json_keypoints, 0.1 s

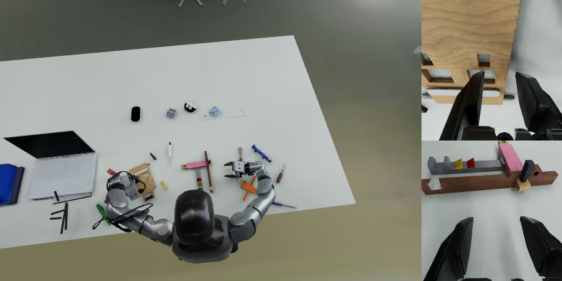R 274 -132 36, 9 89 -46, 100 -9 3, 49. L 260 356 14, 23 10 -97, -37 93 1, 33. Camera 24 -35 1083, 38 -3 -93, -7 -100 0
{"right": {"points": [263.4, -238.2, 91.1, 239.8, -129.0, 35.3, 308.9, -134.9, 37.6]}, "left": {"points": [232.6, 344.1, 130.2, 250.1, 380.3, 14.1, 269.7, 331.4, 13.8]}}

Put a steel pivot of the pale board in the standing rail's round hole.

{"right": {"points": [263.7, -237.9, 91.4, 239.6, -128.7, 35.5, 309.5, -134.6, 38.0]}, "left": {"points": [233.8, 347.8, 128.1, 251.9, 384.6, 12.1, 272.8, 335.0, 12.1]}}
